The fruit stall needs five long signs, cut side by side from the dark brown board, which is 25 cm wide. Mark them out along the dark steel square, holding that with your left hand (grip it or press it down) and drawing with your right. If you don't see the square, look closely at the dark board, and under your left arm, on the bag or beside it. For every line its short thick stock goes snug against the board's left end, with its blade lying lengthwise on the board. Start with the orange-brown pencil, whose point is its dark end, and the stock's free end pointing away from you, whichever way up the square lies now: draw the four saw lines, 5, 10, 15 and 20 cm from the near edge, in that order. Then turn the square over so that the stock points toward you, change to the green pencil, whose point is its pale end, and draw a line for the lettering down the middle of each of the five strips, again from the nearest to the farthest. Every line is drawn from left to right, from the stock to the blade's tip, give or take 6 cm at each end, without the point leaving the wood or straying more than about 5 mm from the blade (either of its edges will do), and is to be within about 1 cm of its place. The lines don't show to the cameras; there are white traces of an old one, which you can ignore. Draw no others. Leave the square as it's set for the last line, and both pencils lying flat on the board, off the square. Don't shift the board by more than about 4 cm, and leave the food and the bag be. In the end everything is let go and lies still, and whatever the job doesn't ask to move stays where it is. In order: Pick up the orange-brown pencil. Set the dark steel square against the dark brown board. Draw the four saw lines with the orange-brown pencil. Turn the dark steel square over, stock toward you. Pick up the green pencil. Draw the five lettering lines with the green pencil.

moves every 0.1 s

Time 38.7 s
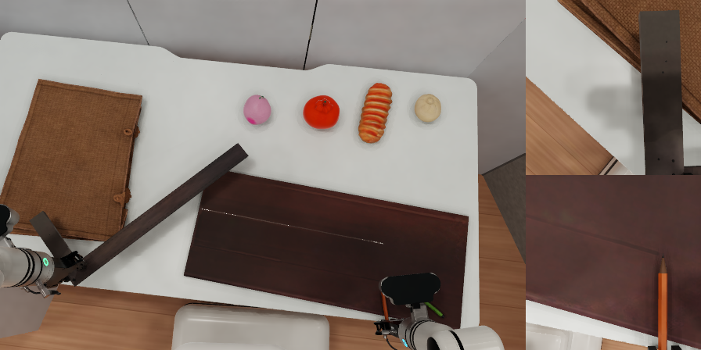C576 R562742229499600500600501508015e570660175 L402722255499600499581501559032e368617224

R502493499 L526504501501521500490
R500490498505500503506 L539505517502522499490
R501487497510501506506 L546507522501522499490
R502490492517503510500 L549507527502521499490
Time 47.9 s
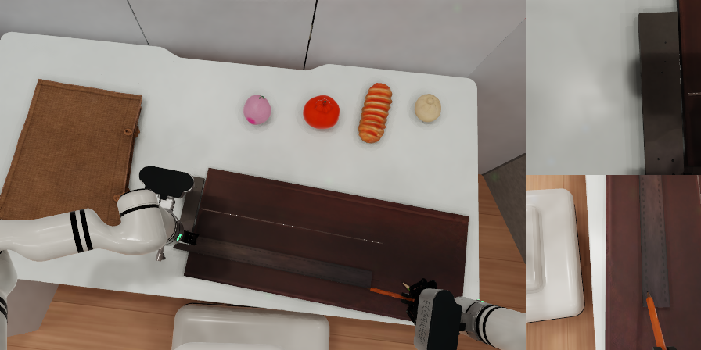C576 R565719243475596515520490598007e608613189 L452742274500600500598500480032e404642259

L499502498
L499502498
L499502498
L499502498
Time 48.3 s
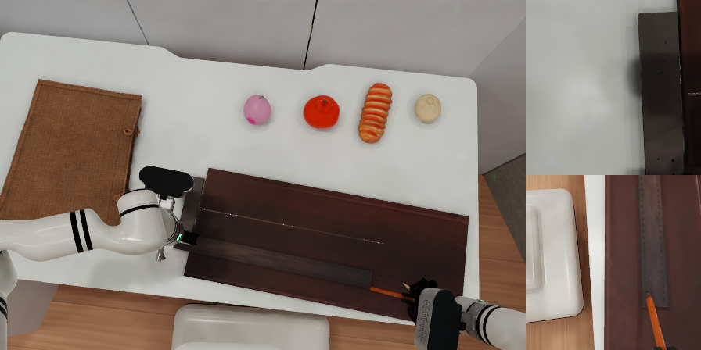C576 R565719243475596515520490597007e608612189 L452742274500600500598500480032e404642259

L499502498
L499502498
L499502498
L499502498
R500502500 L500501498
R500504500
R500508500 L501500498
R501511501 L502500498
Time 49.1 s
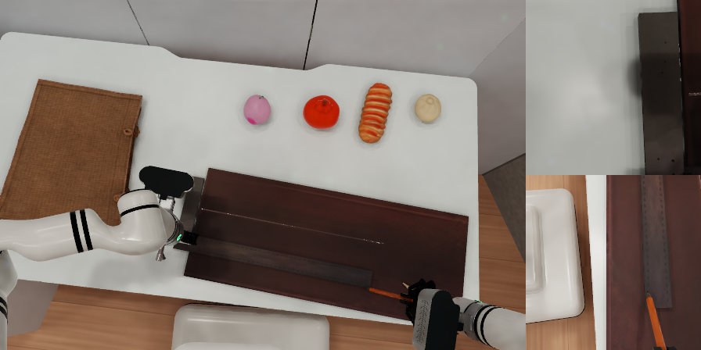C576 R565721243475596514520491598007e608613189 L452742274500600500598500480032e404642259

R501509501 L503500498
R501507502 L503500498
R500504501 L503500498
R500502501 L503500498
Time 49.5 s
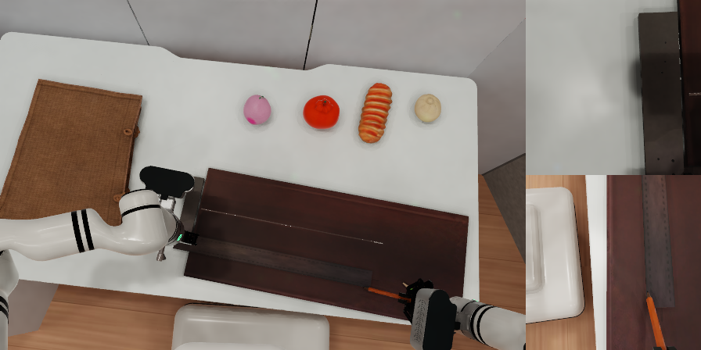C576 R565723243474596515520491597007e608616189 L452741274499600500598501480032e404642259

L503500498
L503500498
L503500498
L503500498
L503500498
L503500498
L503500498
L503500498
L503500498
L503500498
L503500498
L502499498
L501498498
L502498498
L502499499
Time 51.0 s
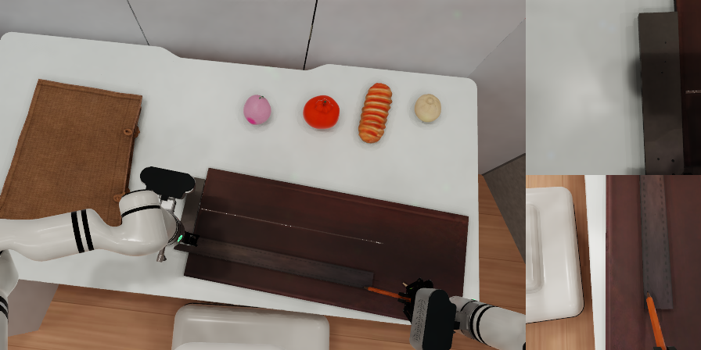C576 R565723243475596515520490597007e608616189 L452741274500600500598500480032e404642259

L502500500
L502501500
hold
hold
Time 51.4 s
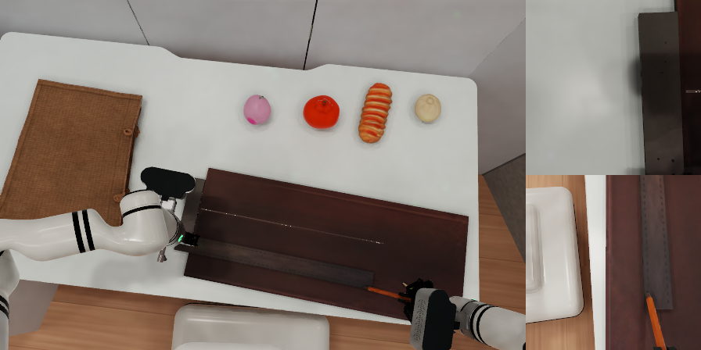C576 R565723243475596515520490597007e608616189 L452741274499600500598501480032e404642259

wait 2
R491500501
R482500502
R459498506
R444498508
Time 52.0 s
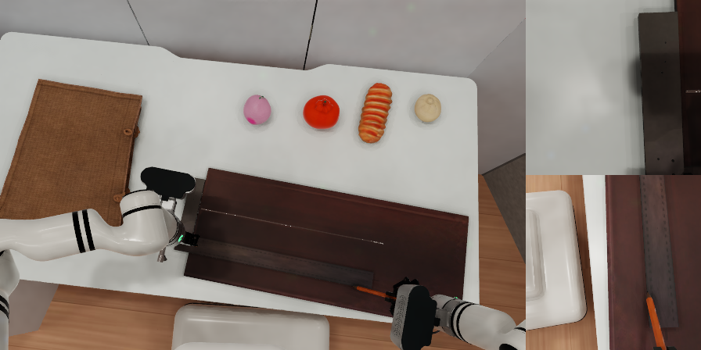C576 R558723244476596514523492597007e607620192 L452741274499600500598501480032e404642259

R428497513501497501493
R424497515501497501493
R418496518502496502493
R418496516502497502493
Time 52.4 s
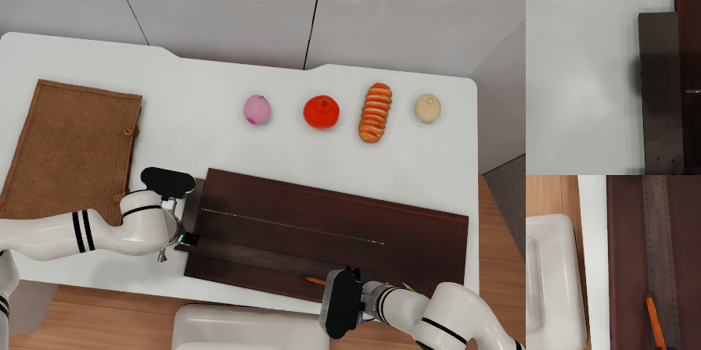C576 R528724250477596513522492597007e595644213 L452741274499600500598501480032e404642259

R417496516502497502493
R418496514502497502493
R417496513501497502493
R418496511
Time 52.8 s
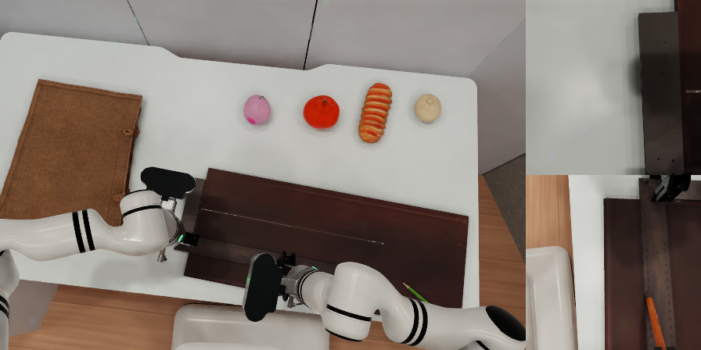C576 R499723257476596514521491597007e570656232 L452741274499600500598501480032e404642259

R429498509
R439499506
R462501503e469490520
R478500501e487486519
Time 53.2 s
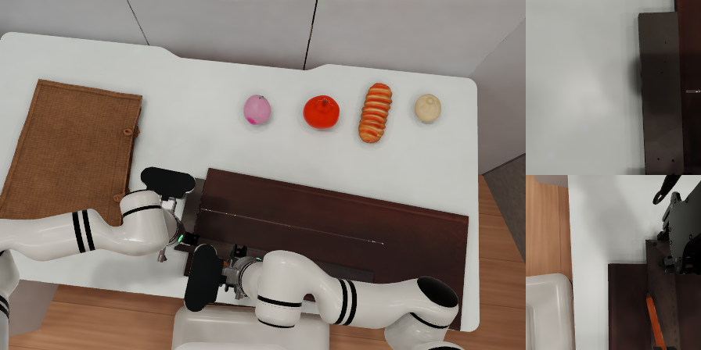C576 R479724259475596514520491598007e552656241 L452741274499600500598501480032e404642259

R494500502
R499500503
hold
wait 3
R499502500
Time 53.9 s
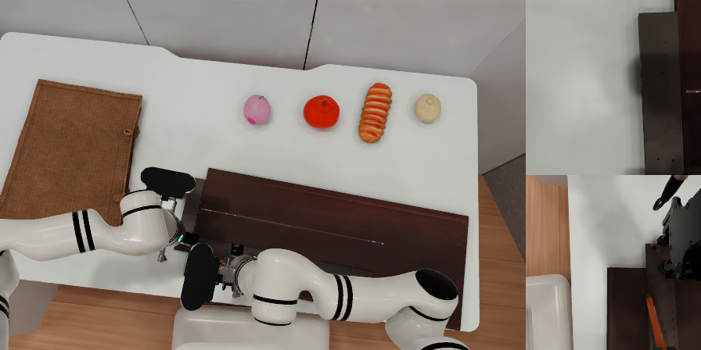C576 R478724260475596514520491598007e551654243 L452741274499600500598501480032e404642259

R499504500
R499506500
R498506500e501491509
R498505500e502488512
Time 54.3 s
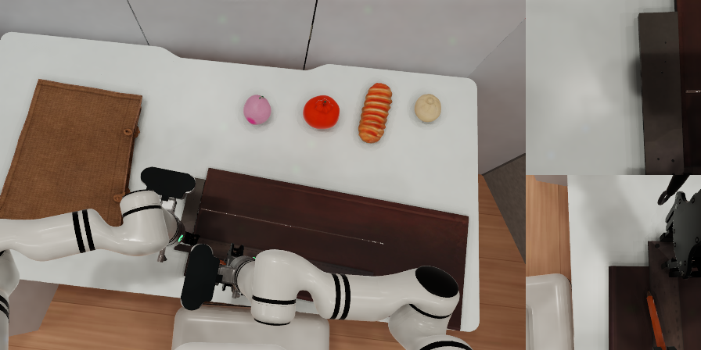C576 R478726260475596514520491598007e552653244 L452741274499600500598501480032e404642259

R499502502
R500501502
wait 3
R502501500
R504501499
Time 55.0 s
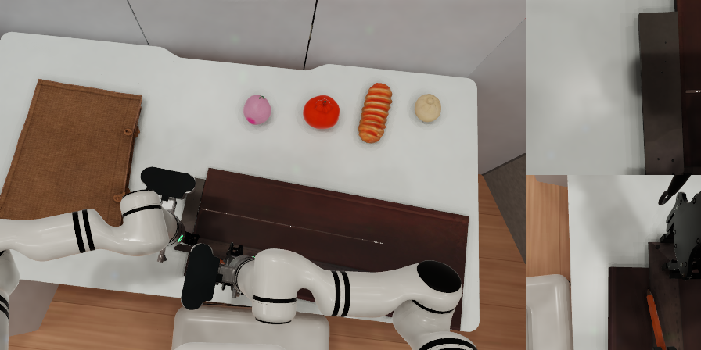C576 R477727260475596514520491598007e552652246 L452741274499600500598501480032e404642259

R510501498
R516501498e515493504
R524501497e523491504
R529500497
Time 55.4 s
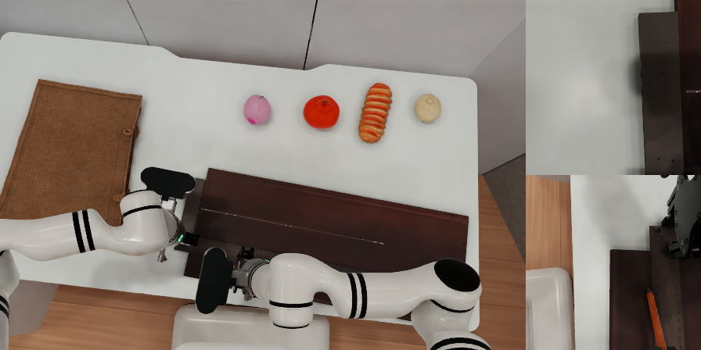C576 R484727258475596514519491598007e559649246 L452741274499600500598501480032e404642259

R533500496
R534500495
R536500496
R536500496
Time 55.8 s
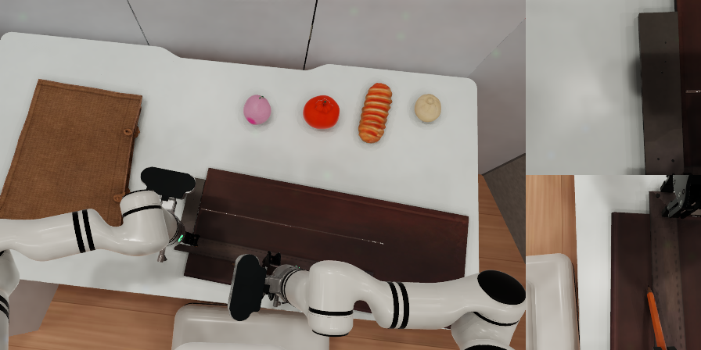C576 R497727256475596514519491598007e572647242 L452741274499600500598501480032e404642259

R536501496
R536501496
R537500496
R537500495
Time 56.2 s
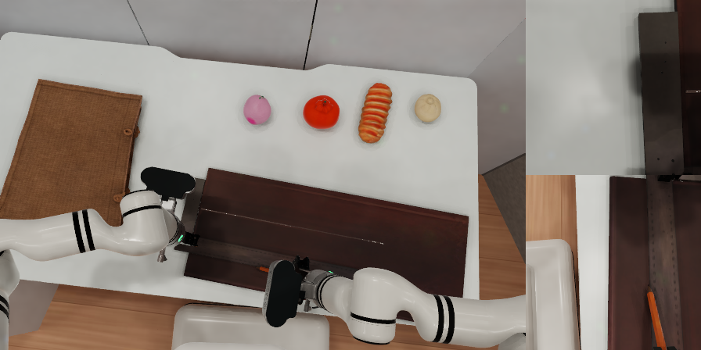C576 R511727254475596514519490598007e585643234 L452741274499600500598501480032e404642259

R537501494
R537501493
R537500493
R537500493
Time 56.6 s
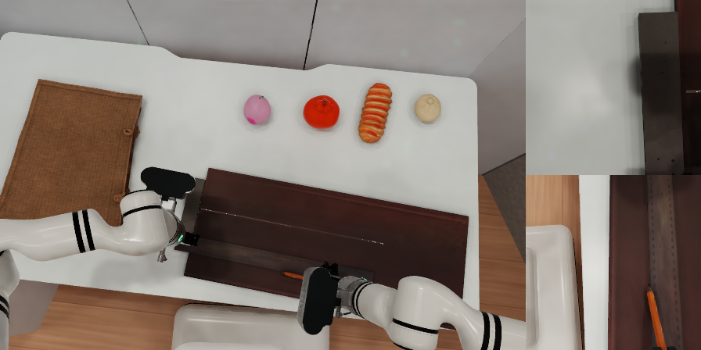C576 R524728251474596514519490598007e597635225 L452741274499600500598501480032e404642259

R537501494e523479473
R537501493e521478473
R537501493
R538501494
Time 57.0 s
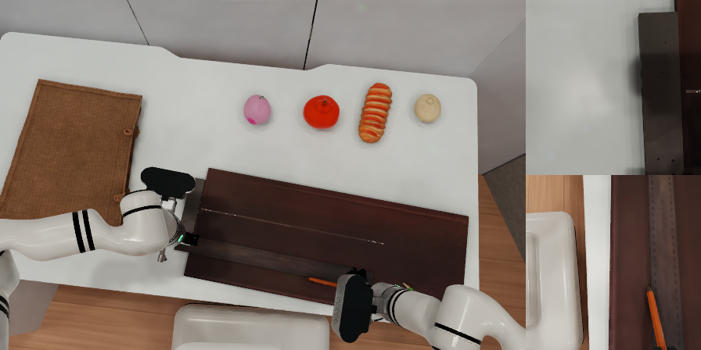C576 R537728248474596514518491598007e604626216 L452741274499600500598501480032e404642259

R538500494
R538500494
R538500494
R538500494
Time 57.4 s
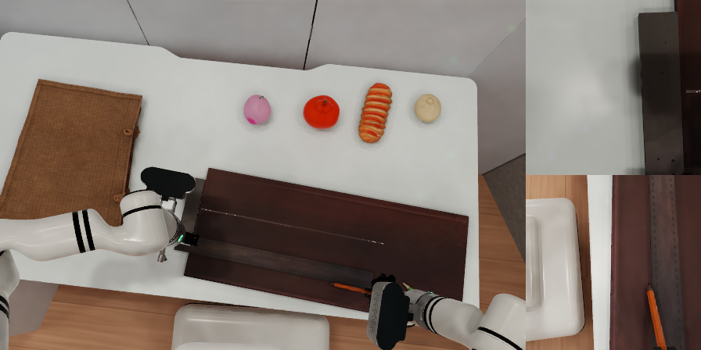C576 R551728245474596514518491598007e608614210 L452741274499600500598501480032e404642259

R537500495
R537500496
R533497498
R528494500
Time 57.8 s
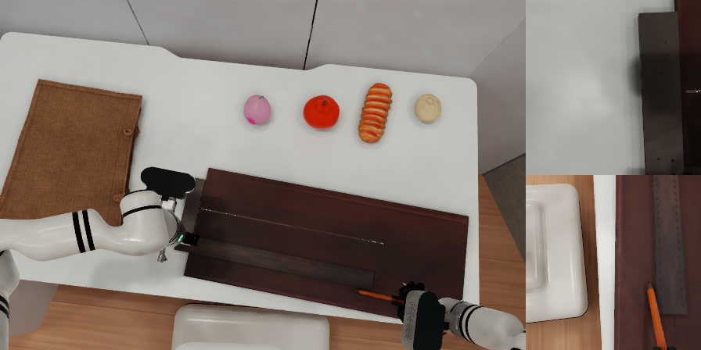C576 R564728242474596513518491598007e609604209 L452741274499600500598501480032e404642259

R516491505e499485498
R508489508e500489497
R502492512501502500493 L501500500
R500496516 L500499501
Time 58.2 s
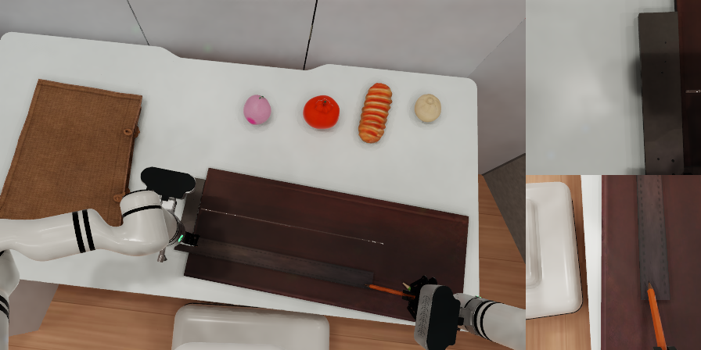C576 R568725246475596515520490597007e608600209 L452741274499600500598501480032e404642259

R498497523502501500493 L500499504
R497498523 L500499508
R497499516 L502499517
R497500511 L503499526
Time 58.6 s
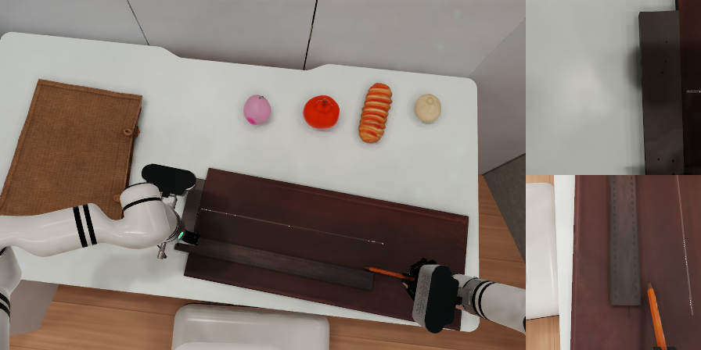C576 R568724253476596517521489597007e608601212 L452741274499600496598500480032e405641260

R497500504 L505498534504499500490
R497499502 L506500540505499500490
R500500500 L500500500500500500490
L500500500500500500490
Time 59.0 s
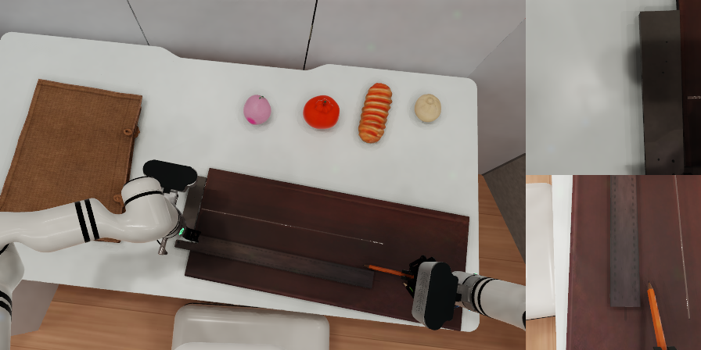C576 R568724254476596517521488597007e608602213 L453741276499600496598500479032e406641261

L498501500
L499500495
L499500495
L499500497
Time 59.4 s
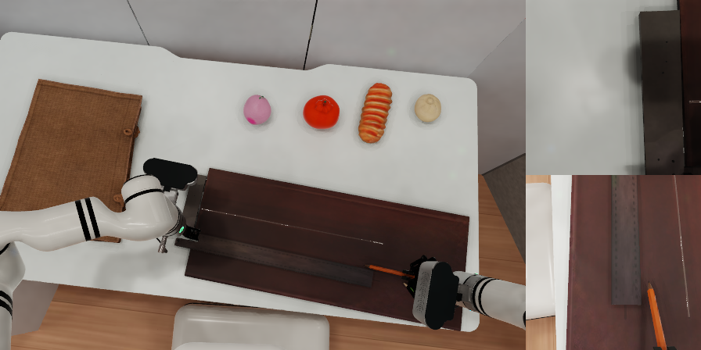C576 R568724254476596517521489597007e608602212 L453741276499600496598500479032e406641261

L499500497
L499500497
Re503509489 L499500497
Re504519478 L499500497
R501503493e504525473 L499500497
R501503494e502528472
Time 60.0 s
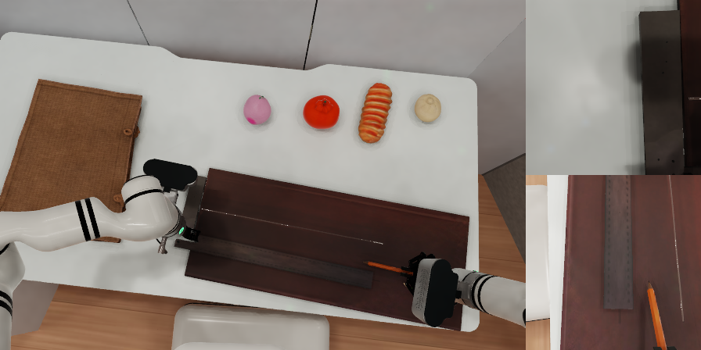C576 R567724256475595518521488597007e609607207 L453741275499600495598500479032e406641261

R502503493e500531471
R505505489497501499493e497534469
R506503492e496530473
R507501496
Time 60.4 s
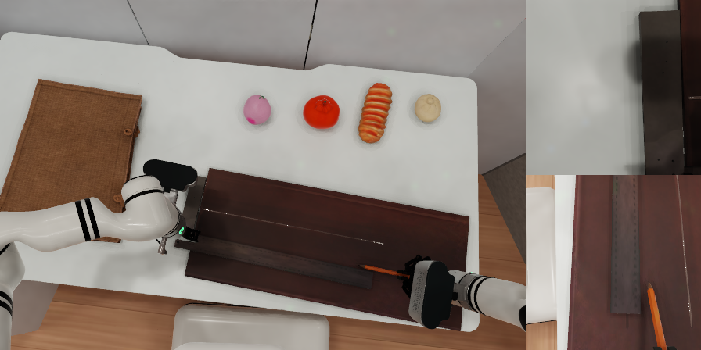C576 R565725254474595516520489597007e608617200 L453741275499600495598500479032e406641261

R509500499
R507498502
R504499501
R503498502
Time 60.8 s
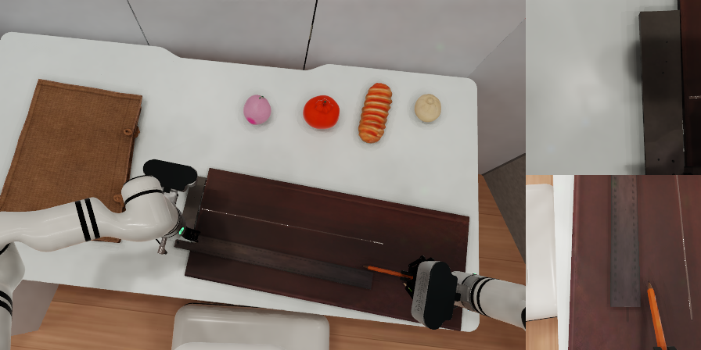C576 R567725254475596516521489597007e608619198 L453741275499600495598500479032e406641261

R502499501
R501499502
hold
hold
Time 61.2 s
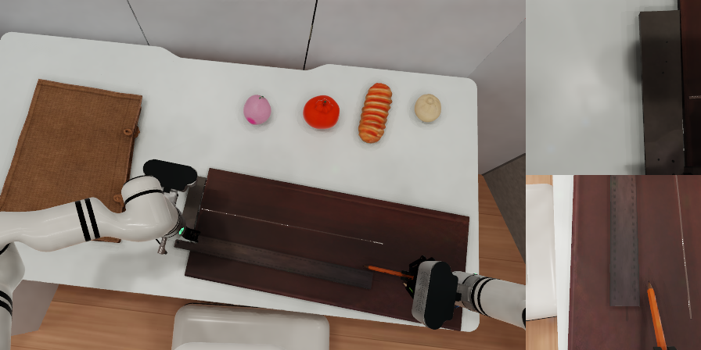C576 R567724254475596516521489597007e608619197 L452741275499600495598500479032e406641261

R502499501501501499493 L500499501501500500490
R503499501500501498493 L499498501502499500490
R503498501500501497493 L500496507504499499490
R504498502500500497493 L501495514504499499490
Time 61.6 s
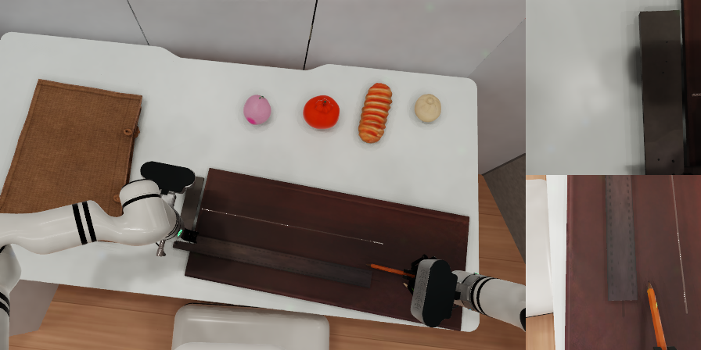C576 R568724254478596516523489597007e608619197 L452741275499600497598501480032e406640261

R502499501 L505497523503499499490
L508498529
L510498526
L509498518
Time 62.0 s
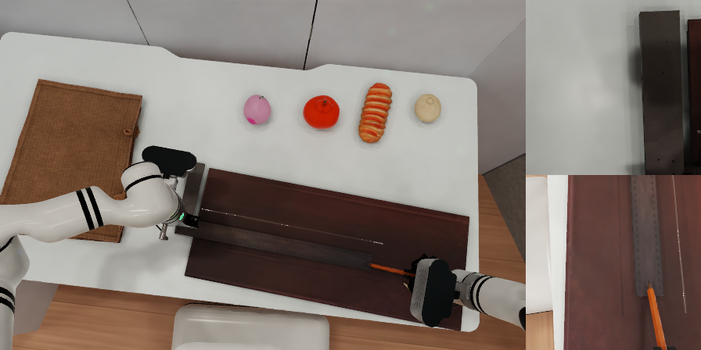C576 R568724255479596516522488597007e608619198 L453740283499600498598501481032e408639263

L507498510
L506498506
L505498504
L505498504
L504498505
